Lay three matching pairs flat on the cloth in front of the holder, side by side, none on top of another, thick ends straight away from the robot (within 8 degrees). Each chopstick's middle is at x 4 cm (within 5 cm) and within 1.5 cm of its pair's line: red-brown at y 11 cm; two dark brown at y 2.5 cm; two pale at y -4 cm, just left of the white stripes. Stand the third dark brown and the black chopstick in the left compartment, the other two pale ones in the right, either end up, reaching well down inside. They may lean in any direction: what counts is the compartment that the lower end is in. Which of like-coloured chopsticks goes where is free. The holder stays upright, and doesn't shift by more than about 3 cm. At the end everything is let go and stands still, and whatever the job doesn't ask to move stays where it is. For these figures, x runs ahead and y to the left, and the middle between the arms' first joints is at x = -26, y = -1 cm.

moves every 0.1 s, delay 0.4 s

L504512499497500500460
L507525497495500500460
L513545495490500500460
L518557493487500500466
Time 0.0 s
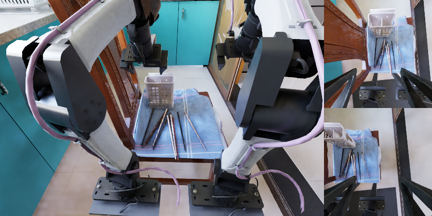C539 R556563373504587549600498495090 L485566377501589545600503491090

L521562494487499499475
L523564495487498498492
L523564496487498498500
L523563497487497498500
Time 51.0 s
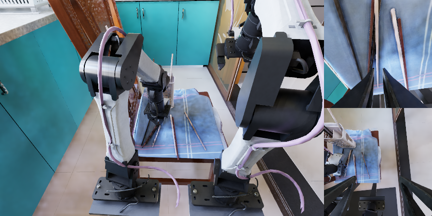C539 R556563373505587549600498495090 L491632381503600509596500472016

L499507495
L499505496
L500503498
hold
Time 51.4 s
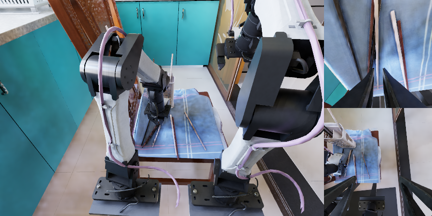C539 R556563373505587549600498495090 L491633381503599510596500472016

hold
hold
hold
L499506500
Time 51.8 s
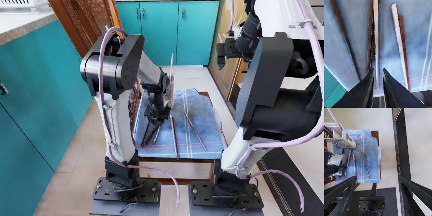C539 R556563373505587549600498495090 L491634380503600509596500472016

L499512500
L499515500
L499514501
L500509504
L501507504
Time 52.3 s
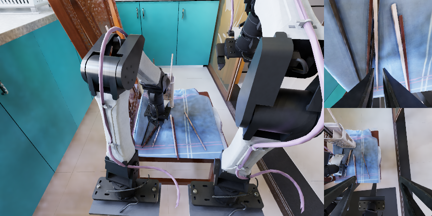C539 R556563373505587549600498495090 L491635380503600509596500472016

L501504504
L500502503
L500500502
hold
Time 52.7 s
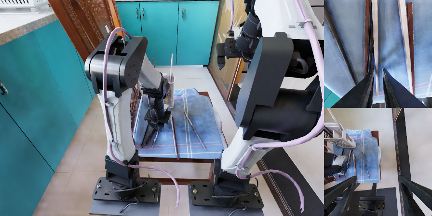C539 R556563373505587549600498495090 L491640379503600508596500472016

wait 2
L500500501501500500483
L499500501500500500483
L499500500500500500495
L499500500500500500495
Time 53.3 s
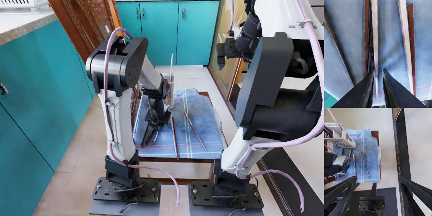C539 R556563373505587549600498495090 L491640380503600509596500472016

L499500500500500500495
L499492500
L500484500
L500469500
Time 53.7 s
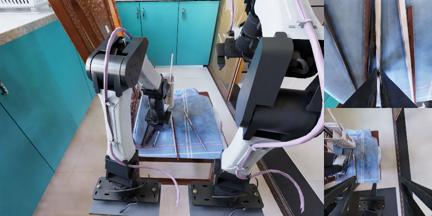C539 R556563373505587549600498495090 L491640380503600509596500472005

L501453502
L501457504
L501469503
L499485498
L498491496
L499491500
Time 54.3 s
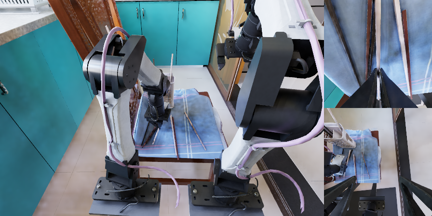C539 R556563373505587549600498495090 L491634380503600509596500472005

L500491502
L501491503
L502491504
L501494504
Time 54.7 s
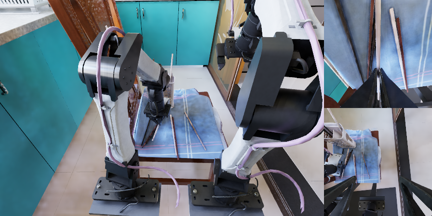C539 R556563373505587549600498495090 L491631380503600508596500472005

L501497502
hold
hold
hold
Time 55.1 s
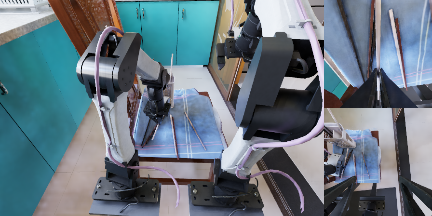C539 R556563373505587549600498495090 L491629380503600509596500472005

L512500496500497500495
L525499492500494500495
L538499488500491500495
L542499486500488500495
L540501487500485501495
L524504491499486502495
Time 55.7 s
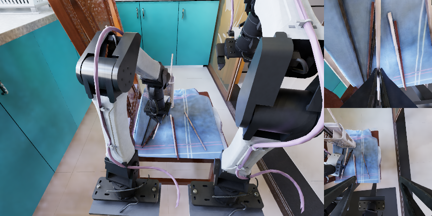C539 R556563373505587549600498495090 L493629380503600509596499472005

L519513492498487503495
L515521492498488504495
L516525492498489504495
L514521494499492503495
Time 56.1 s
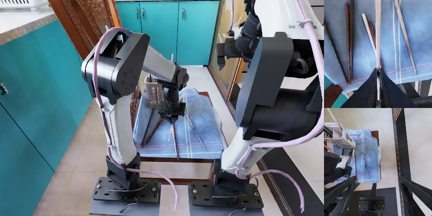C539 R556563373505587549600498495090 L508626376506599511597497477005

L507520499500493503495
L501521502501494503495
L498522502500496503495
L497523500500498503495
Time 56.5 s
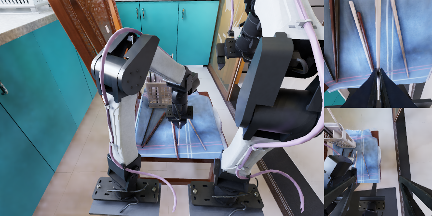C539 R556563373505587549600498495090 L514630372504600509599498485005

L495522498499499503495
L494522497499499504495
L495522497499499504495
L494523496498499504495
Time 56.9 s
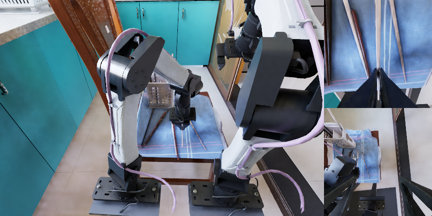C539 R556563373505587549600498495090 L516632373504599510599497490005

L494522496498499504495
L494518495498499504495
L494515496499499504495
L494514495499499504495
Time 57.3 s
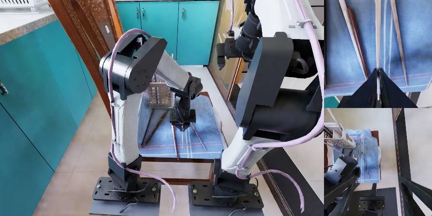C539 R556563373505587549600498495090 L517635373504599511599497490005

L493514495498499504495
L493514494498499504495
L494512495498499504495
L496507497
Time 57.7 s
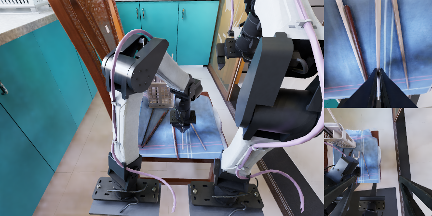C539 R556563373505587549600498495090 L517636373505599511599497490005

L499503500
hold
hold
hold
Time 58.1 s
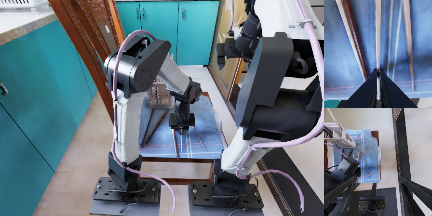C539 R556563373505587549600498495090 L515640372501600509600499490005

hold
hold
L500499500500500500514
L500499500500500500512
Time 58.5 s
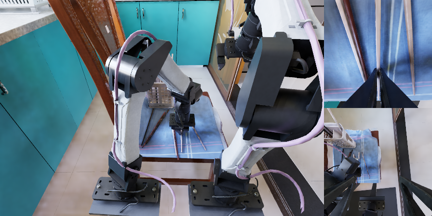C539 R556563373505587549600498495090 L515640373501600510600500491005

L500499500500500500509
hold
hold
hold
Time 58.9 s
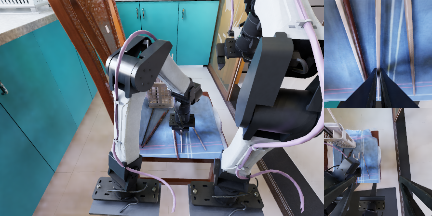C539 R556563373505587549600498495090 L515640373501600510600500491011

L500486500
L500472500
L513460513501493499500
L527451528502485498500
L535462536502479498500
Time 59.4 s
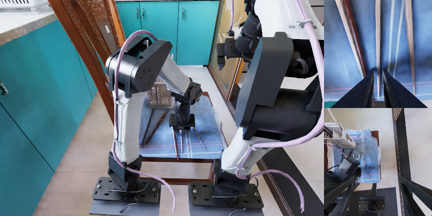C539 R556563373505587549600498495090 L515640372501600509600500491016

L532484533499477501500
L516509517495480504500
L507517508494483505500
L500509502496489503500
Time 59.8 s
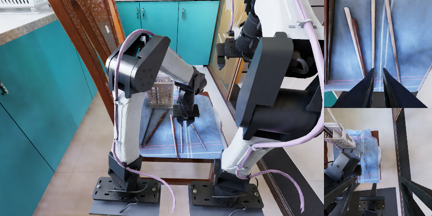C539 R556563373505587549600498495090 L522629379503599512600497498016

L500501502499493501500
L500497501500496500500
L500497501
L500497501
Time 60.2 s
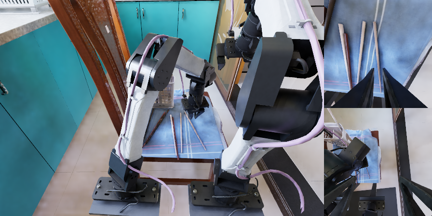C539 R556563373505587549600498495090 L529630387499600510599499516016

L500496501
L500497501
L500498501
hold
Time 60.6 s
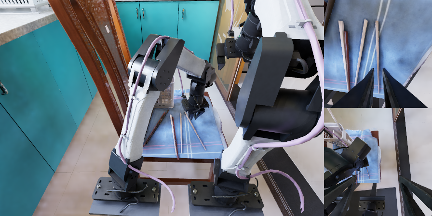C539 R556563373505587549600498495090 L529630387498600509598500520016

hold
hold
L499514500
L498528499
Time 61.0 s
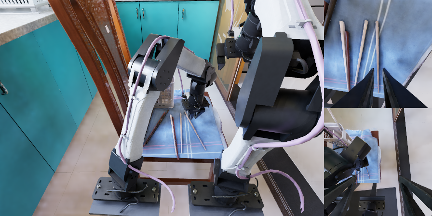C539 R556563373505587549600498495090 L529630387498600509598500521016

L498534498
L498535498
L500526500
L501518502
L500512501
L499510499
L498510498
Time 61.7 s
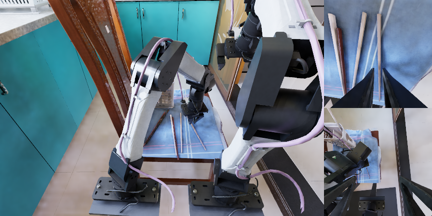C539 R556563373505587549600498495090 L529637386498600508598501521016

L497510497
L497510497
L496510496
L497508497
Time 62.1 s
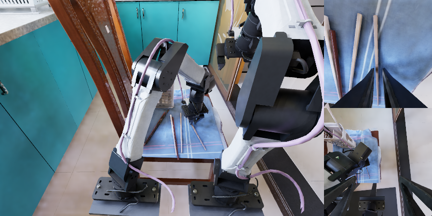C539 R556563373505587549600498495090 L530638387499599510598499521016

L498505498
hold
hold
L500500500
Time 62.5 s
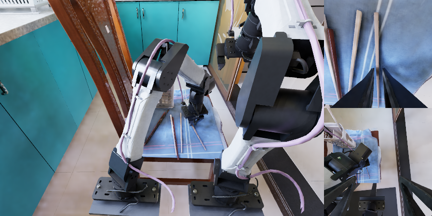C539 R556563373505587549600498495090 L529640387499600509598499521016

hold
L499500500500499500483
L499500500500499500483
L500500499500499500495
L500500499500500500496
L500500499500500500496
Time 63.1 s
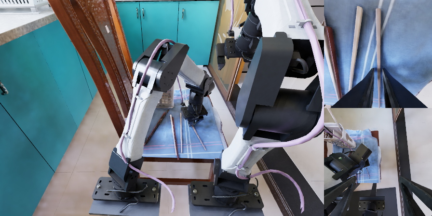C539 R556563373505587549600498495090 L529641386498600509598500521011

L500493499
L500485499
L500469500
L501454500
L502455502
L503461503502500498495
L502472501
L501479500
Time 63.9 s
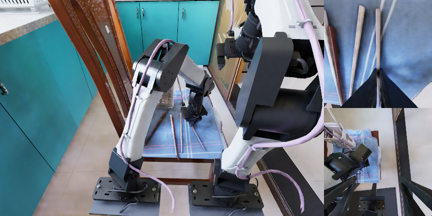C539 R556563373505587549600498495090 L528640386497600508598502521005

L502480502
L503480503503500498495
L504481504503500497495
L503485503503500498495
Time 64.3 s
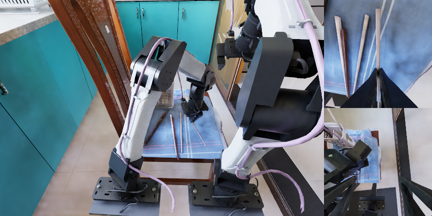C539 R556563373505587549600498495090 L528634386496600507598502521005

L502492502
hold
L500503499
L500503500
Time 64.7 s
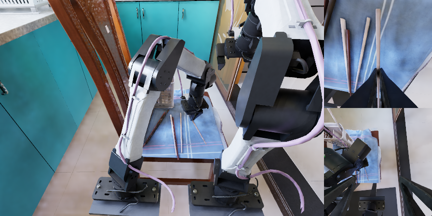C539 R556563373505587549600498495090 L529630386497600509598501521005

L500503500
L500503500
L500503500
L500503500
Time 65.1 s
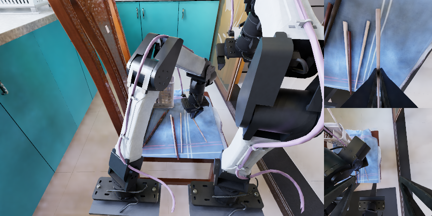C539 R556563373505587549600498495090 L529628387498600510598500522005

L500503500
L500503500
L500503500
L492502499499507500495
L485502497499514500495
L478503495499520500495
L475500496500523499495
L480502501502521497495
L487507503502518496495
L493512502501515496495
L498512502501510496495
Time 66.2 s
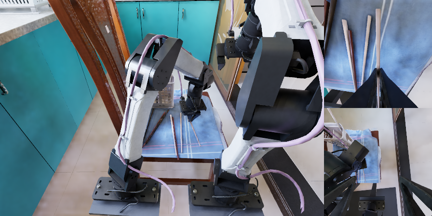C539 R556563373505587549600498495090 L525631384496600508599503510005

L501510503501506496495
L502509503501504496495
L501509502500502496496
L500509501499502497496
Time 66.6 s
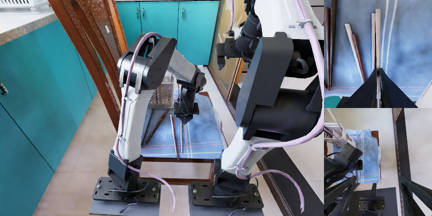C539 R556563373505587549600498495090 L519634384497600509600503495005

L499510500498501497495
L499512499498501498496
L498514498497501498495
L497513497497501499495
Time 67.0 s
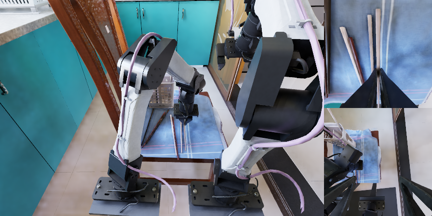C539 R556563373505587549600498495090 L520636384499599511600502491005

L497512497497501499495
L497510497497501499495
L497509497497501499496
L497509497497501499496
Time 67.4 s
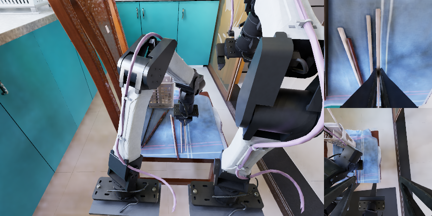C539 R556563373505587549600498495090 L520637385500599512600501491005

L496509496496501499496
L497508497497501500496
L498505498
hold
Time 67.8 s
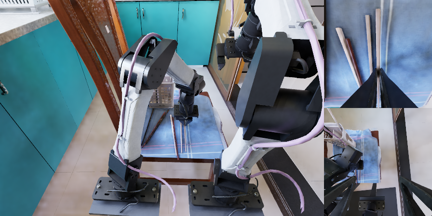C539 R556563373505587549600498495090 L520638385500599512600501491005

hold
hold
hold
hold
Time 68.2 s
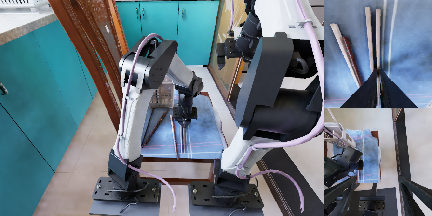C539 R556563373505587549600498495090 L519640384501600509600500490005

L500499500500499500514
L500499500500499500506
hold
hold
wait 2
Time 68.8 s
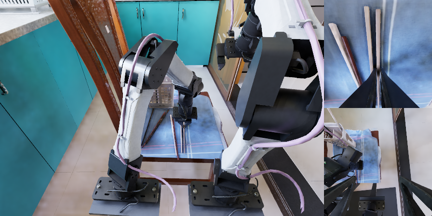C539 R556563373505587549600498495090 L519640384501600509599500490010

hold
L500487501
L500475501
L489462503500497500500
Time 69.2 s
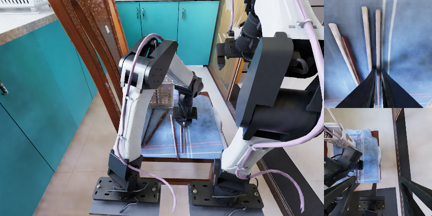C539 R556563373505587549600498495090 L519640384501600509599500490011

L479449506501495499500
L468456508502492498505
L462470506502492499505
L469490502500494500500
L476503497499497501500
L488503496
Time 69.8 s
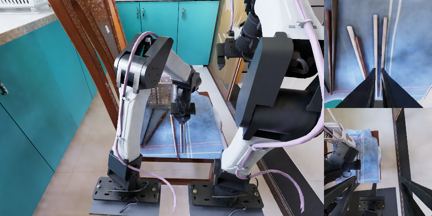C539 R556563373505587549600498495090 L515633385500600509600500494011

L496498498
L500494502502502499500
L501493502502502499500
L501493502502502499500
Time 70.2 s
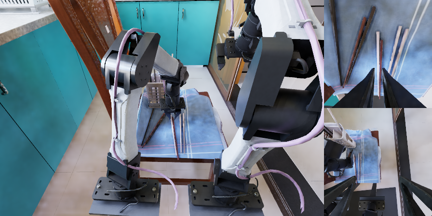C539 R556563373505587549600498495090 L505630387499600508600501504015

L500493501
L500493501
L500494501
L500496500
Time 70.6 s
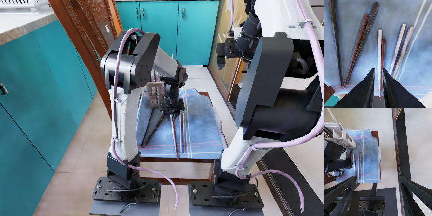C539 R556563373505587549600498495090 L505631386499600508600501503015

hold
hold
hold
L499509502
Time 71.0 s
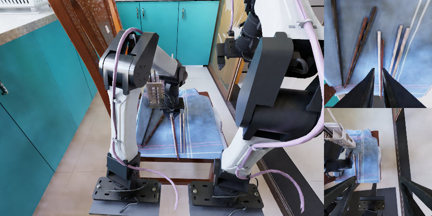C539 R556563373505587549600498495090 L505629387500600510600500502015

L498516504500499500500
L498518504
L499519504
L501516503
L501515501
L500513500
